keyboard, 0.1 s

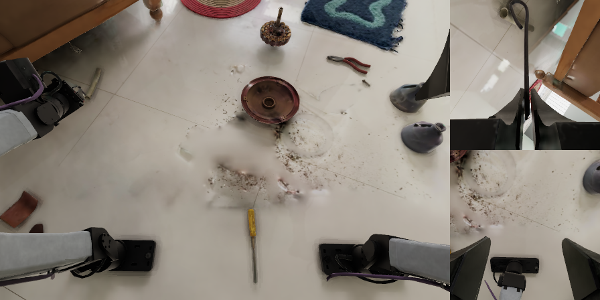R 380 275 228, 0 88 47, 100 1 -1, 87. L -431 444 384, -43 59 68, -44 -80 42, 8. Camera 580, -1 91 41, 100 1 0

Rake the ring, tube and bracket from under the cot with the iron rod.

L> d1 r9 i1 j5 x8
